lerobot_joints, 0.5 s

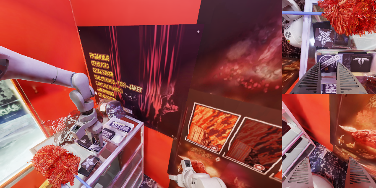R joints -67 0 1 -101 1 -55 0, 439 -226 -213, 48 1 -88, -1 -100 -2, 119. L joints -64 42 143 -90 57 -55 -10, 493 286 55, 0 0 -100, 43 90 0, 49. Base. Camera 58 25 644, 87 0 -50, 0 -100 0
{"right_j1.pos": -67.5, "right_j2.pos": 0.4, "right_j3.pos": 0.5, "right_j4.pos": -101.4, "right_j5.pos": 1.1, "right_j6.pos": -55.2, "right_j7.pos": -0.1, "right_grip.pos": 99, "left_j1.pos": -63.6, "left_j2.pos": 42.3, "left_j3.pos": 142.7, "left_j4.pos": -89.6, "left_j5.pos": 56.5, "left_j6.pos": -54.9, "left_j7.pos": -10.0, "left_grip.pos": 41, "forward.pos": 0.0, "left.pos": 0.0, "turn_left.pos": 0.0}

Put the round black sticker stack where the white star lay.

{"right_j1.pos": -67.5, "right_j2.pos": 0.4, "right_j3.pos": 0.5, "right_j4.pos": -101.4, "right_j5.pos": 1.1, "right_j6.pos": -55.2, "right_j7.pos": -0.1, "right_grip.pos": 99, "left_j1.pos": -60.6, "left_j2.pos": 41.5, "left_j3.pos": 142.7, "left_j4.pos": -88.3, "left_j5.pos": 57.5, "left_j6.pos": -52.8, "left_j7.pos": -9.5, "left_grip.pos": 39, "forward.pos": 0.0, "left.pos": 0.0, "turn_left.pos": 0.0}
